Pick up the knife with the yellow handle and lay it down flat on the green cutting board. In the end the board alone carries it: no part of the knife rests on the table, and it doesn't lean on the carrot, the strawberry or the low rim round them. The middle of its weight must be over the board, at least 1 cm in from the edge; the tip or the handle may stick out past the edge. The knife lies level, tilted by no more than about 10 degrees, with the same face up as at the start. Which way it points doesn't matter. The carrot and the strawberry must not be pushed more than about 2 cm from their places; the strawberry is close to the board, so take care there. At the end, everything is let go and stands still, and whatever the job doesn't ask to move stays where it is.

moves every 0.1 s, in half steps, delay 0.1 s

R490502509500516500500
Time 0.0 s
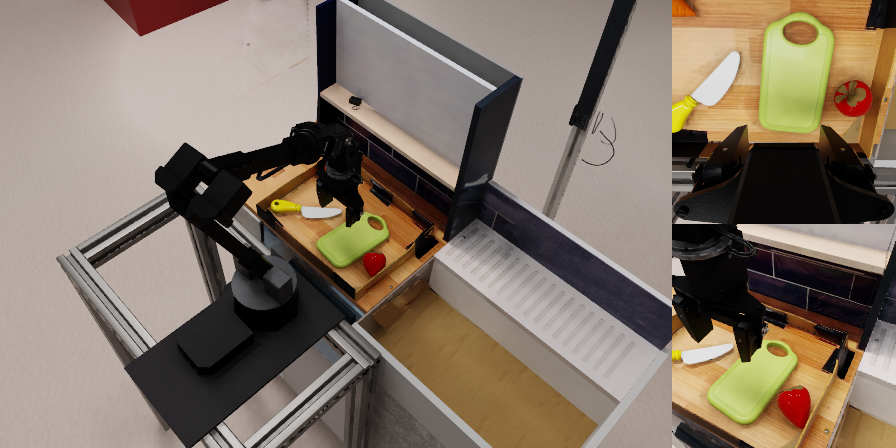C552 R503703415500600500430500572056

R485498520502530499500
R469502535502532499495
R458506545502534499495
R454512551500532500494
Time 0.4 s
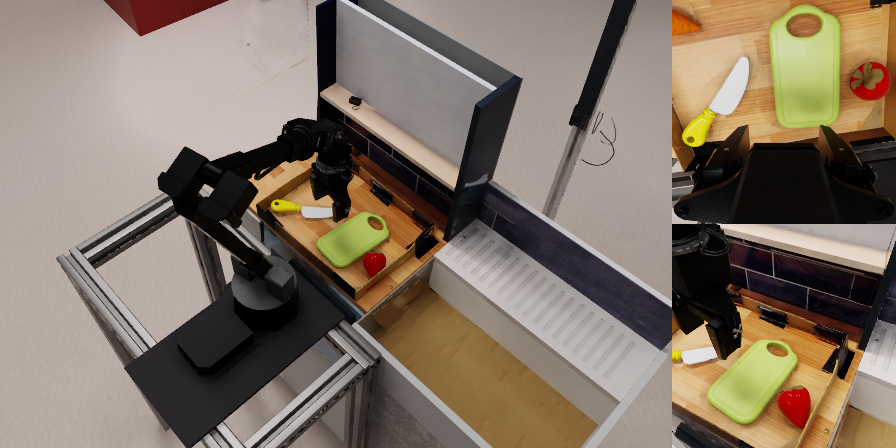C552 R498703419501600500447501585054

R455514550500534500500
R457522548501532502500
R460522551503532501500
R477514533501520502500
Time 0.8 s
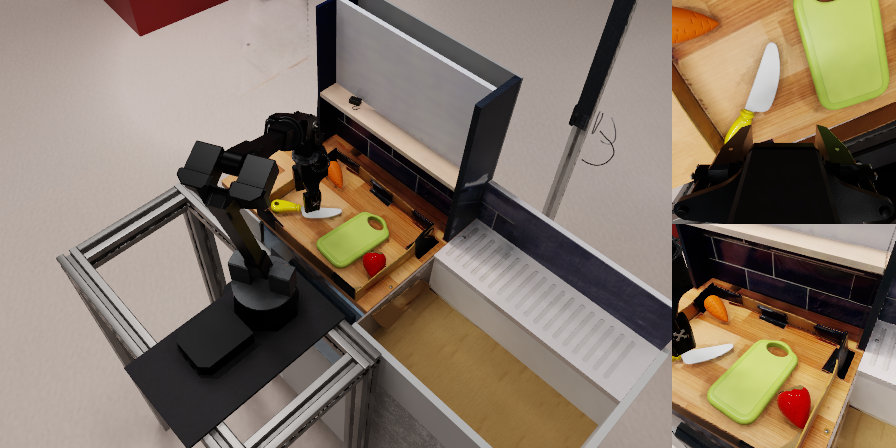C552 R488708427500600498470502596050

R484516528502514499495
R485520530502522499495
R482522529501518502500
R490516522503514501500
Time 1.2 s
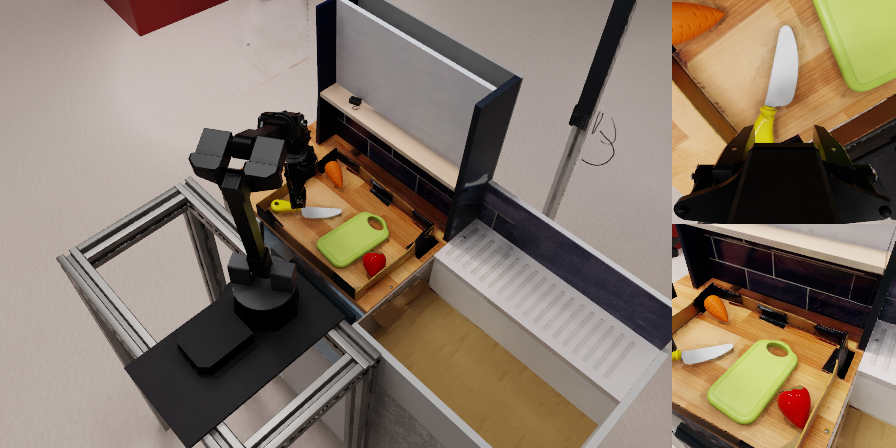C552 R483712432500600498484502599046

R494514519502518499500
R495514516500520500500
R497512516502518499500
R499510515502516499500
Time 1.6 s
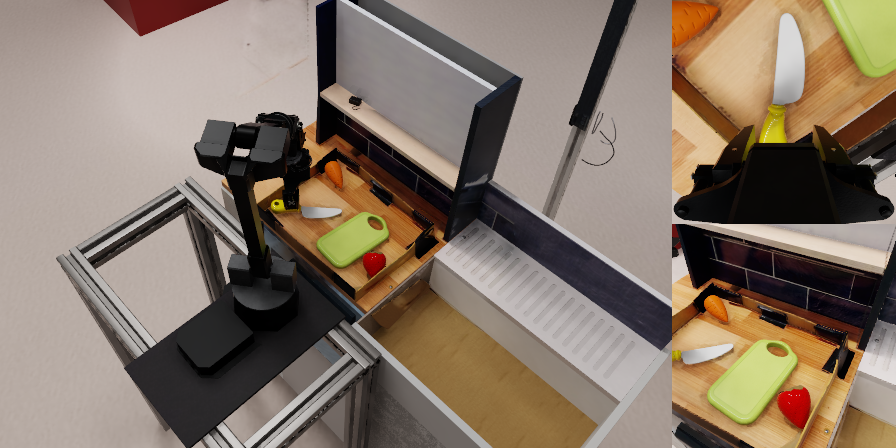C552 R481715434500600498496502600046

R502506508503520501500
R506504500503526501500
R509502495503526501500
R508500499502514499500
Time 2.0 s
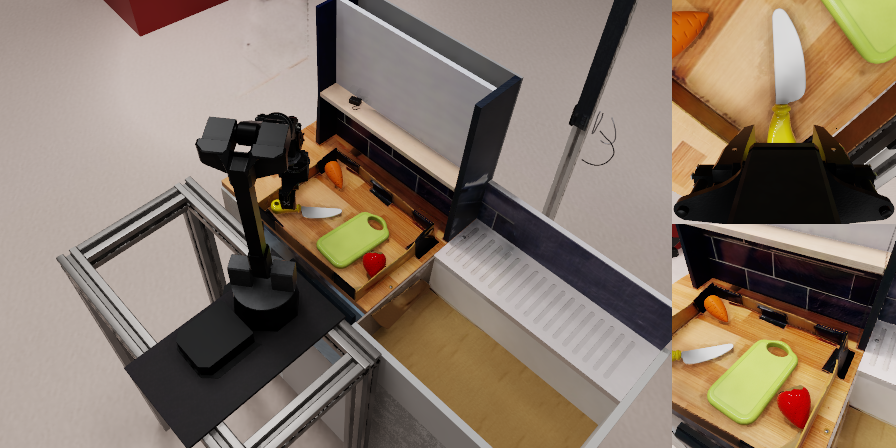C552 R481716434500600499509501600046

R506500500502506499500
R505498503
R505498503
R506496504
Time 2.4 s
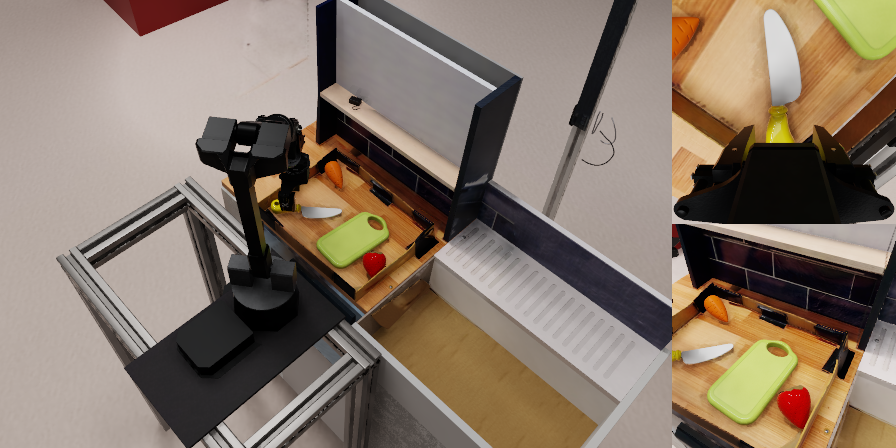C552 R481717434500600499512501599046

R506496504
R506496504
R506496504
R506498504
R505498503
R503498503
R503498503
R505498503
R503498503
R503498503
R503498503
R503498503
R503498503
R503498503
R503498503
hold
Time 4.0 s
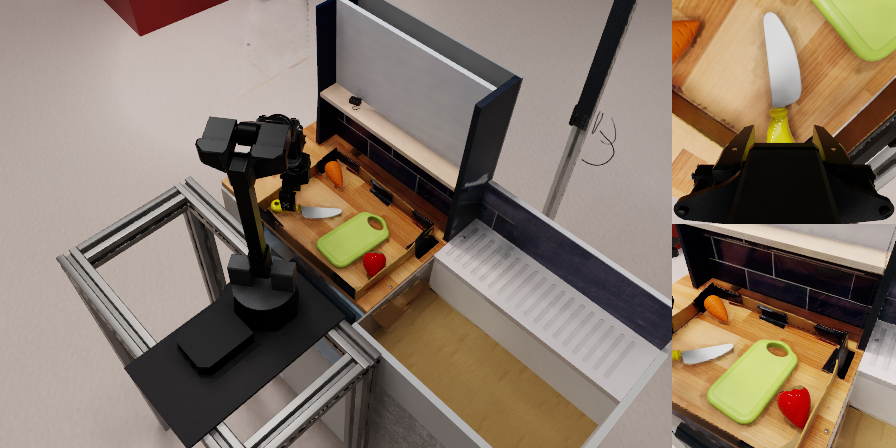C552 R481717434500600499513501599046

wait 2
R500514500
R500530500
R499540496
R499546492494502502500
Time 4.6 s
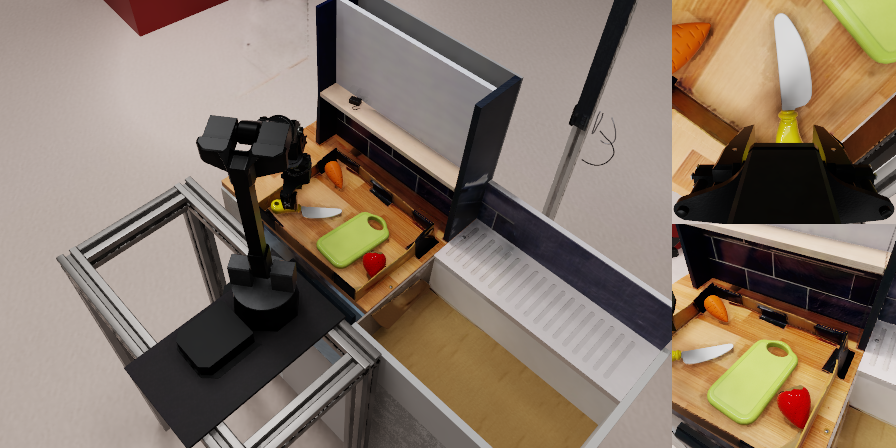C552 R482719436501600503513496599046

R499536492494500502500
R498526492
R496516495496500501460
R498510492496500501460
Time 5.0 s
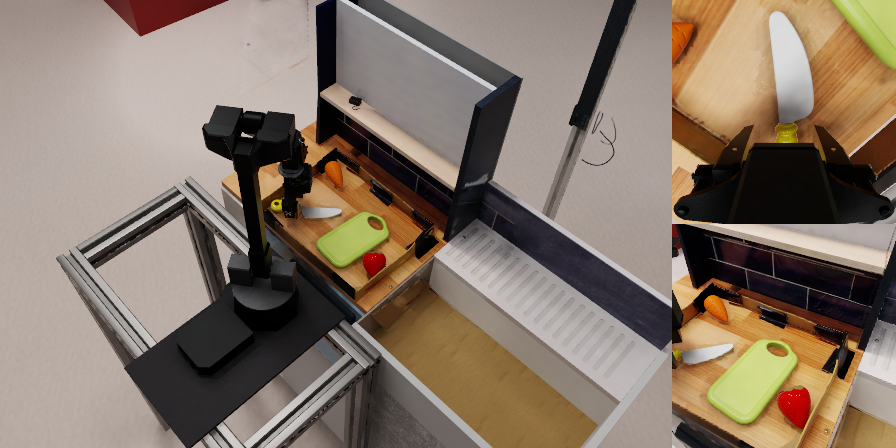C552 R482724435501600502514498599038

R498506494496500501469
R498506494496500501478
R496506493496500501479
R496506495496500501479
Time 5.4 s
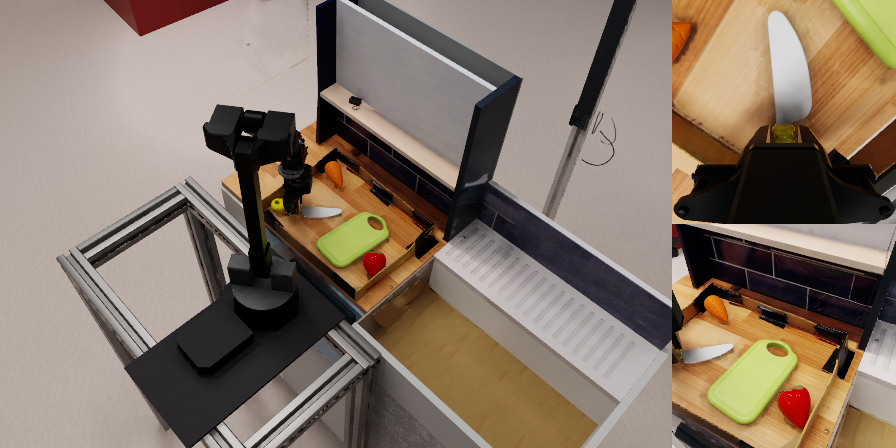C552 R482724435501600502514498599022

R499490496
R498472501
R497432499
R499398503
R501428508
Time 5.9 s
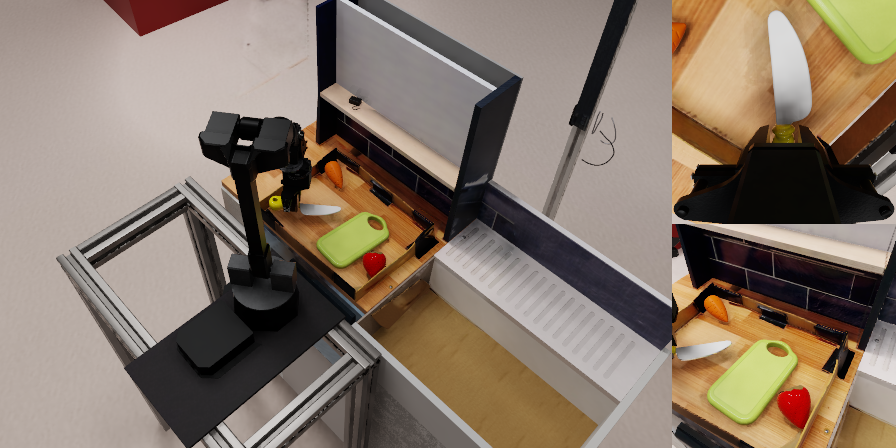C552 R482717433500600497514503599022

R500474506
hold
hold
R513498489500484500490
R527498481502468499490
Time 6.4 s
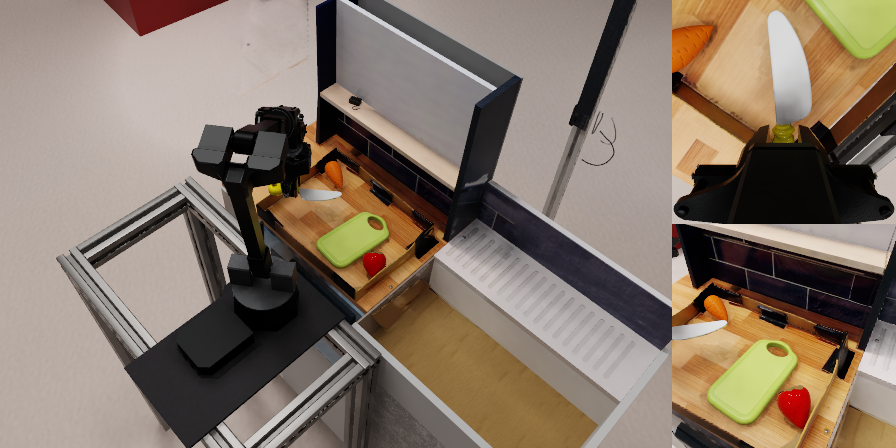C552 R482711434500600500512500599022

R547500470504466501490
R556504460503466501490
R542504467503480501490
R541506470504480501490
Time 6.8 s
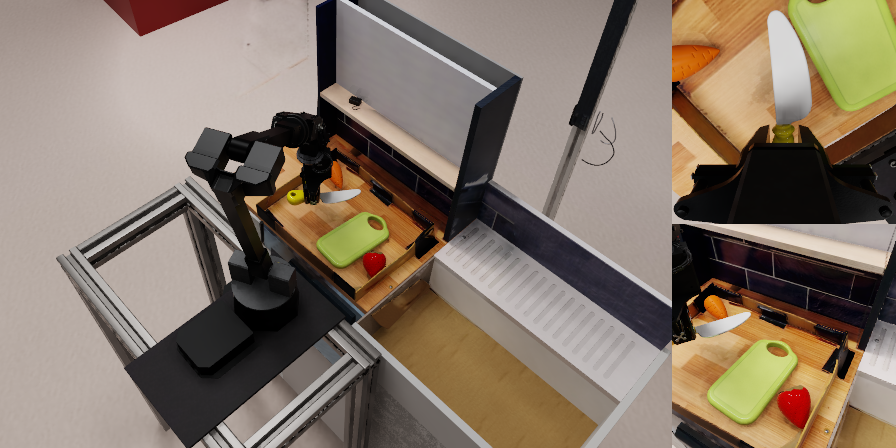C552 R491710430500600502488498599022

R549508463504470501490
R543508469503482501490
R541514470503482503490
R548522465503470503490
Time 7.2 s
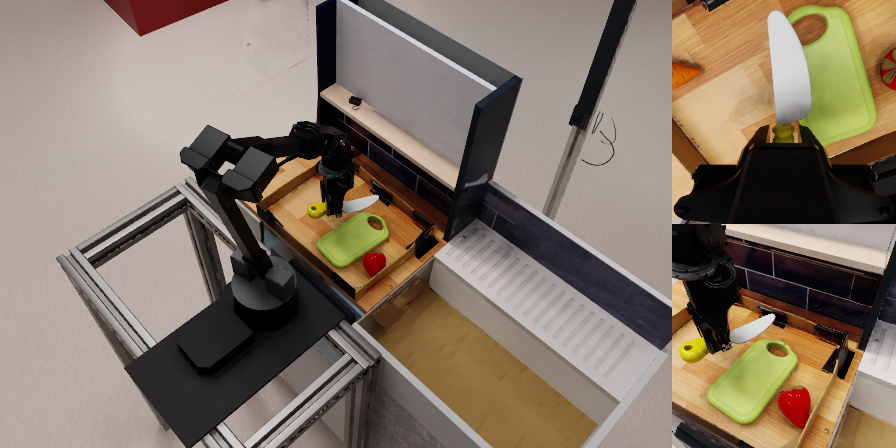C552 R500711424499600505471495595022

R538522469501480502490
R523532480501478504490
R518544484502466506490
R508544487499480504490
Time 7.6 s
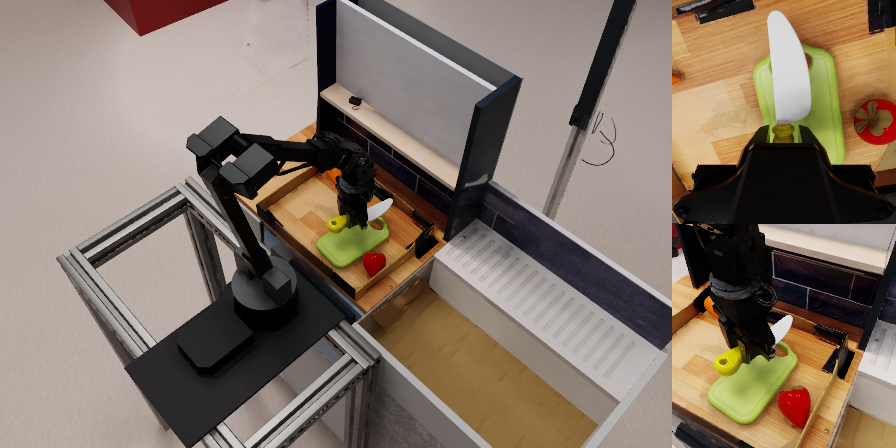C552 R508715420498600508452492587022

R499538492
R494528496
R494522496
R495514497499498503517
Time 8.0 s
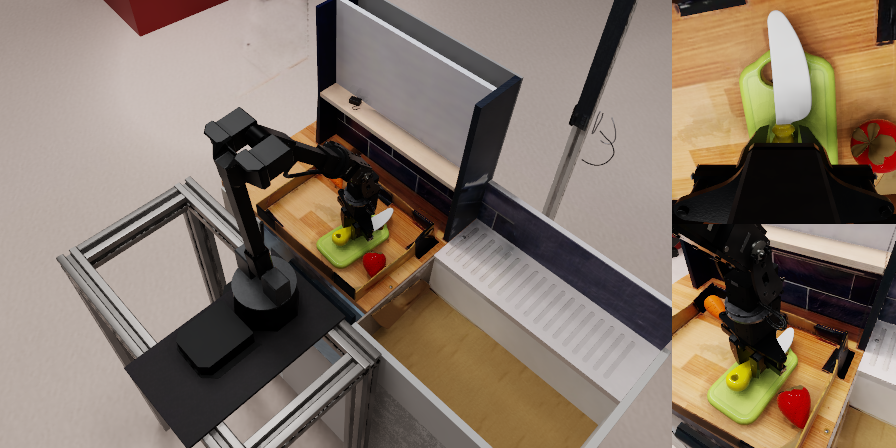C552 R509720419497600508448491585022

R495510497499498503517
R495508497499500503514
R495506497
R495506497
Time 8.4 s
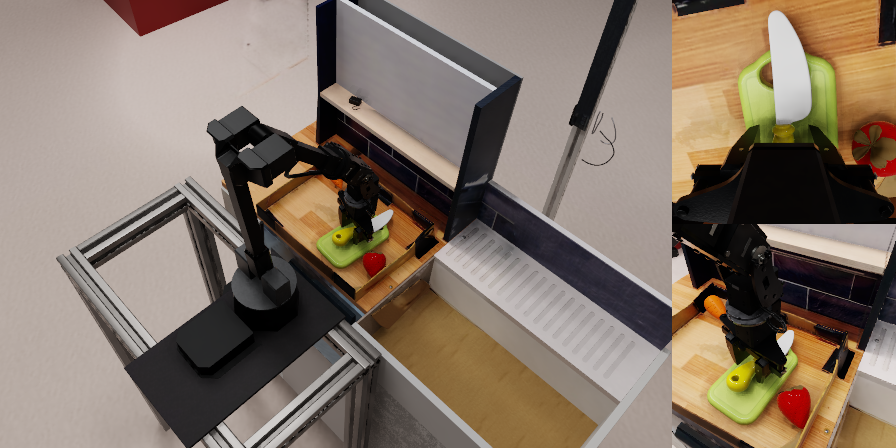C552 R509721419497600508448491585038

R495506497
R495506497
R497486497
R497464497
R497422499499498503519
R503390501501498497519
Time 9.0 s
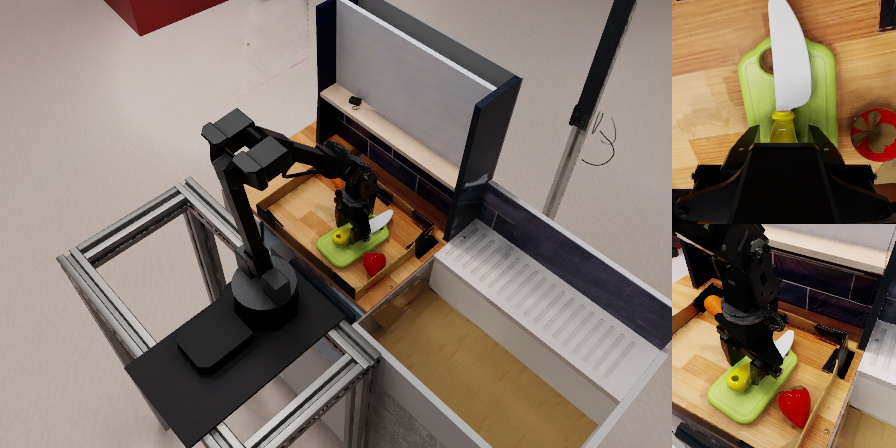C552 R507717417493600506448491585042

R510424505504500494511
R509472501503500495500
R503496497
hold
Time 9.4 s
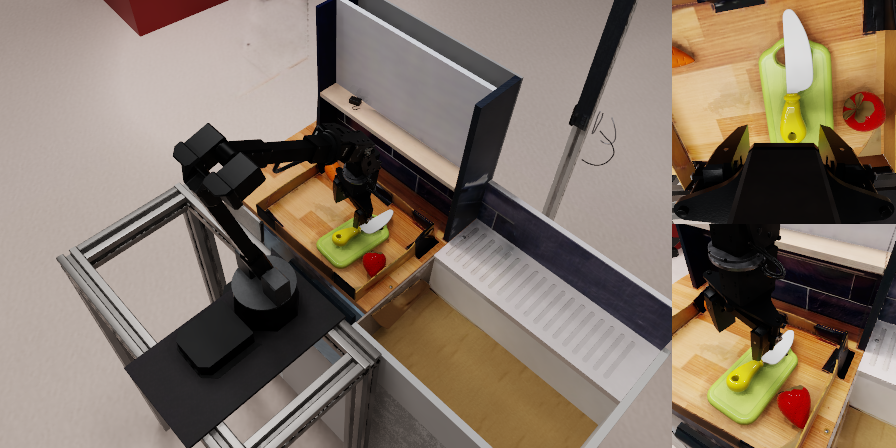C552 R507706419494599509448489585055

hold
R501498497
R501498497
hold
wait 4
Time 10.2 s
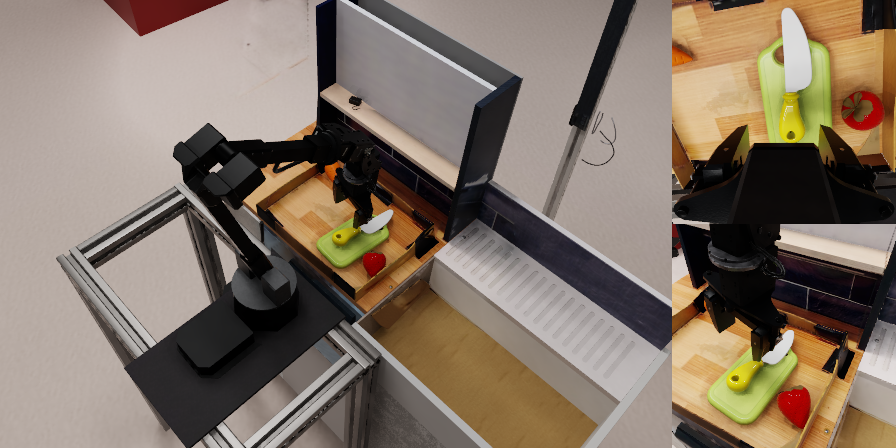C552 R507706418494599508448490585055

hold
hold
hold
hold
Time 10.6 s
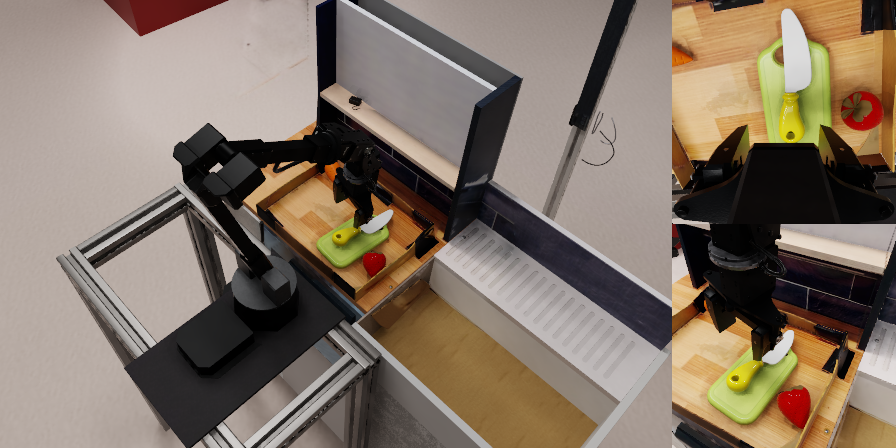C552 R508706418494600508448490585055

hold
hold
hold
hold
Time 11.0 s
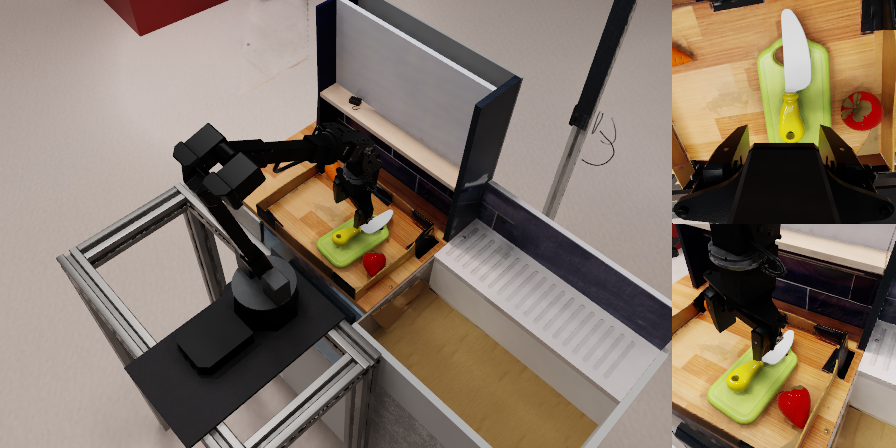C552 R508706418494600508448490585055

hold
hold
hold
hold
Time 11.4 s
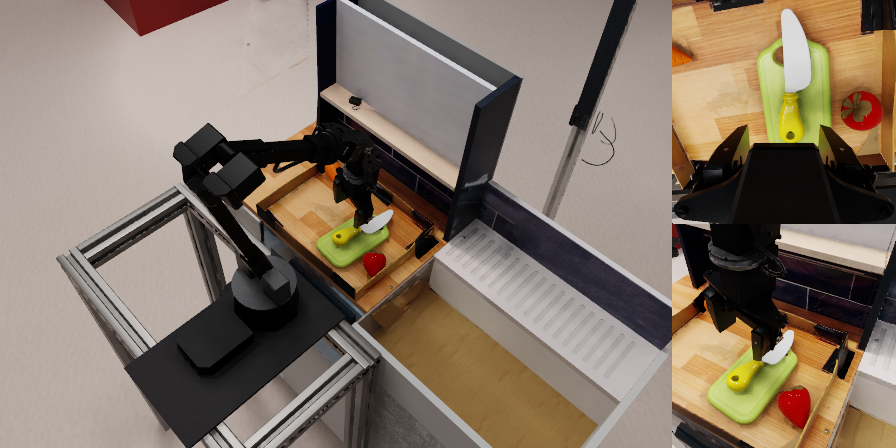C552 R508706418494600508448490585055

done
